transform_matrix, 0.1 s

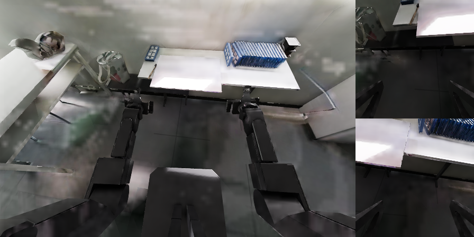R 608 -276 106, 83 -10 -54, -1 -99 16, 99. L 602 265 90, 83 8 -56, -1 -99 -15, 99. Base. Camera 218 26 618, 47 5 -88, 4 -100 -3
right matrix: 0.553 -0.010 0.833 0.608 0.126 -0.987 -0.096 -0.276 0.824 0.158 -0.544 0.106; gripper: 0.099
left matrix: 0.564 -0.005 0.826 0.602 -0.124 -0.989 0.078 0.265 0.816 -0.146 -0.559 0.090; gripper: 0.099
base: 0.000 0.000 0.000

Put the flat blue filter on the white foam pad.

right matrix: 0.555 -0.011 0.832 0.607 0.126 -0.987 -0.097 -0.276 0.822 0.158 -0.547 0.110
left matrix: 0.564 -0.005 0.826 0.602 -0.124 -0.989 0.078 0.265 0.816 -0.146 -0.559 0.096
